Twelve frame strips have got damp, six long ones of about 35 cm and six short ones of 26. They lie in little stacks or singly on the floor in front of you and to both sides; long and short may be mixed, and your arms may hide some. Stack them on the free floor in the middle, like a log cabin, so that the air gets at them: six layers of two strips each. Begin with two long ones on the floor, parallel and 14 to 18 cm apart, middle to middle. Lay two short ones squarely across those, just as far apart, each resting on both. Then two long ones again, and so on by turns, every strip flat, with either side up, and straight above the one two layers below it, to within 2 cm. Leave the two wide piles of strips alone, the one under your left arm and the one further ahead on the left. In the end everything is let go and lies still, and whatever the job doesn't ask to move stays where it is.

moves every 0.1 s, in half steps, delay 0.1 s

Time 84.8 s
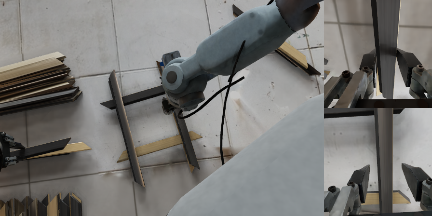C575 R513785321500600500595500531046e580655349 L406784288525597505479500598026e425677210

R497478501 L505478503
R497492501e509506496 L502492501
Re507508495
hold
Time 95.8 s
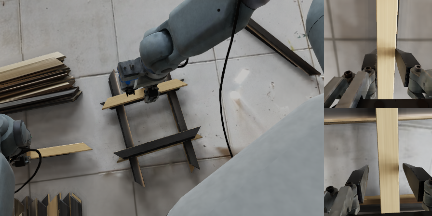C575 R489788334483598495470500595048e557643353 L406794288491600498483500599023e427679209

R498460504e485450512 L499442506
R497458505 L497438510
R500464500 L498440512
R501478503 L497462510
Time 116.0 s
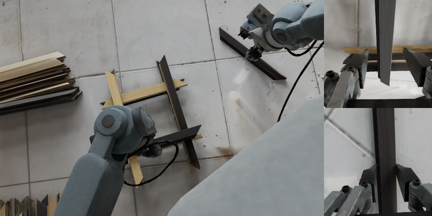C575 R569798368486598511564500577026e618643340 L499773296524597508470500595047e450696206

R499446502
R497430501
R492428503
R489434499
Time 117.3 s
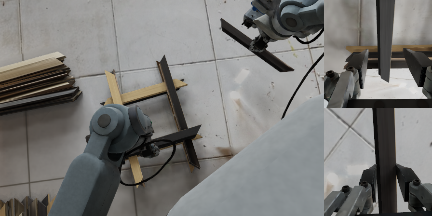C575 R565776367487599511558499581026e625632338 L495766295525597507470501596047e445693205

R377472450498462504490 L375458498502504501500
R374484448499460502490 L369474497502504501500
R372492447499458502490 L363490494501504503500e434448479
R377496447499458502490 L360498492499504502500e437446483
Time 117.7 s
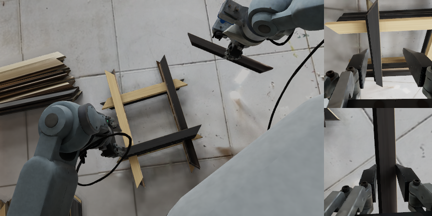C575 R541773357484599506533500594026e617635343 L470760294525596507474500597047e434686201

R379500446499460502490 L363502494
R379500446500460500490 L372504494499502502500
R380500449500458500490 L393504494
R381500451500458500490e384508537 L408502495500502500500
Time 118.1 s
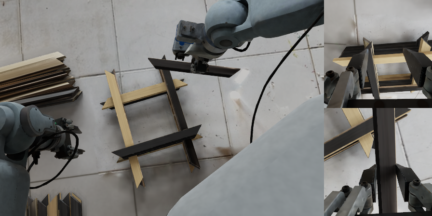C575 R516772346482598501504500600026e599640350 L445760293524597506477500597047e426678199

R390502456500462500490e380500532 L437502496
R398502462500464500490 L452502497
R418506471500472500490 L479502498
R432508476503476499490 L492502498
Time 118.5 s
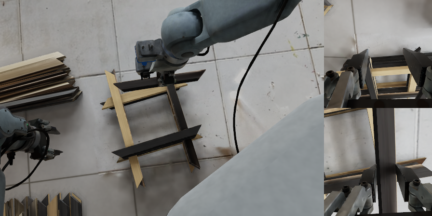C575 R495773337482598496479501598026e579641354 L436760292525597506478500598047e424676198

R454510485503484499490e422484507
R465510489500488500490e429476506
R487508504501494498490
R499506506 Le493492501
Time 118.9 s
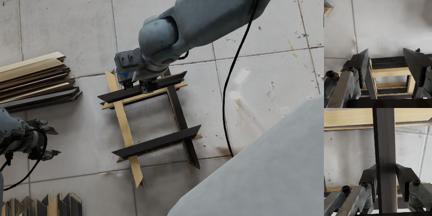C575 R488774334483598495470500595026e567640355 L436760292525597506478500598047e423675198

R503502504 Le493492501
hold
hold
hold
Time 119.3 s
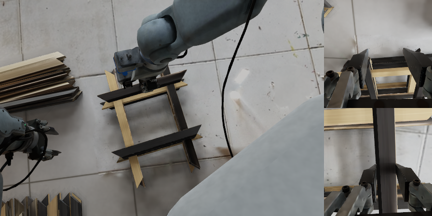C575 R488774334484598494470500595026e565640355 L436760292525597506478500598047e423675198

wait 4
R498510499
R498522499
R499530497
R502532496e462492498
R501526498e457484500
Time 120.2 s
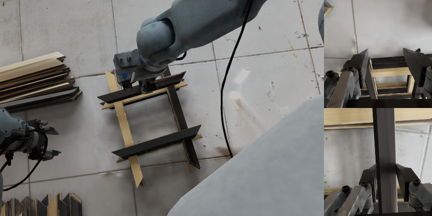C575 R488779333483598493471501596026e563641355 L436760292525597506478500598047e423675198

R503518508
R502512510
R501508503
R501506498500500500523e479486501
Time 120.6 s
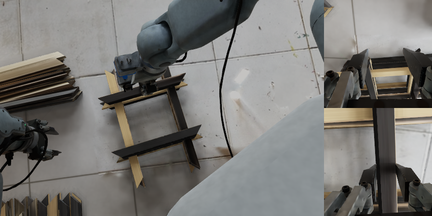C575 R488782334483598494470500595026e558639354 L436760292525597506478500598047e423675198

R501504498502500501523e479486501
R500500504502498501521
R503500499500500500507
hold
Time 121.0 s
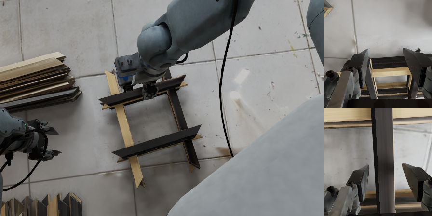C575 R488782334483598495470500595048e556638354 L436760292525597506478500598047e423675198

hold
hold
hold
R500488500
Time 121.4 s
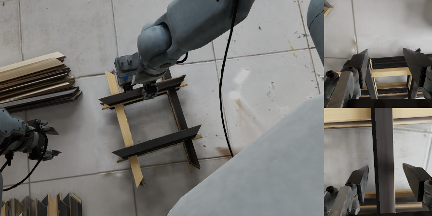C575 R488782334483598495470500595048e556637355 L436760292525597506478500598047e423675198

R500476500
R499458502
R497446501e493444510
R511430506e504424513
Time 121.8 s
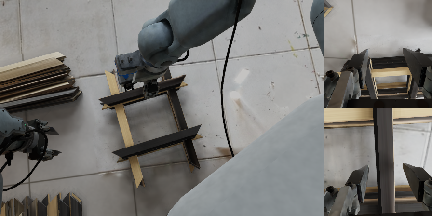C575 R488775334484598494471501596048e559632356 L436760292525597506478500598047e423675198

R529420513
R571432524500502500500
R598446528
R618470532500504500500e589442502
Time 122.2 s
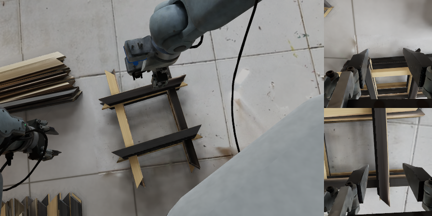C575 R501762339483598495472500596048e569619358 L436760292525597506478500598047e423675198

R618480530500506500500e586450495
R623492532
R622496534498506499500
R613498534498506499500
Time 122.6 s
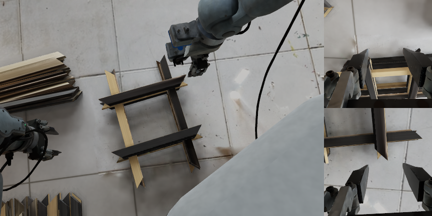C575 R525760346483598496475500597048e587611356 L436760292525597506478500598047e423675198

R605498532500506500500
R585498526
R574500523
R549498519500502500500
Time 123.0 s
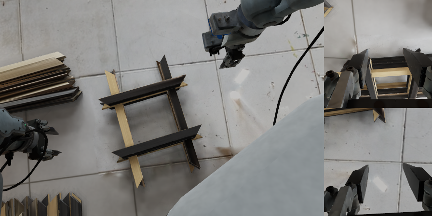C575 R543760351483598496477500597048e601608353 L436760292525597506478500598047e423675198

R538498518e540502485
R515498510e526504489
R505498507
hold
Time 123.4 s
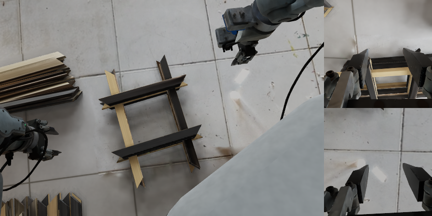C575 R547760353483598496478500598048e606608351 L436760292525597506478500598047e423675198

hold
hold
hold
hold
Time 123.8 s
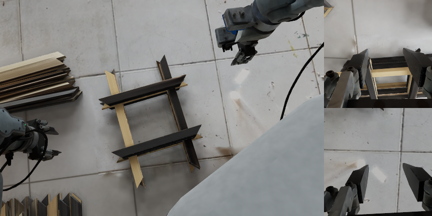C575 R548760353483598496478500598048e606608350 L436760292525597506478500598047e423675198

hold
hold
hold
hold
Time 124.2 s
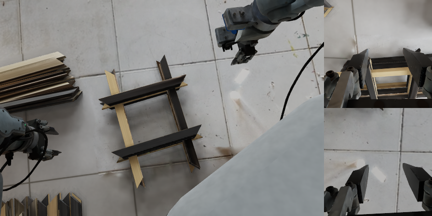C575 R548760353483598496478500598048e607608350 L436760292525597506478500598047e423675198

hold
hold
hold
hold
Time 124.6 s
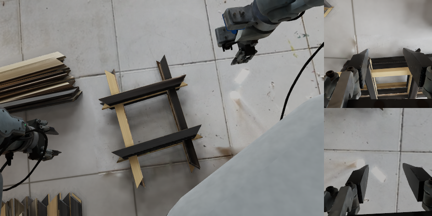C575 R548760353483598496478500598048e607608350 L436760292525597506478500598047e423675198

done
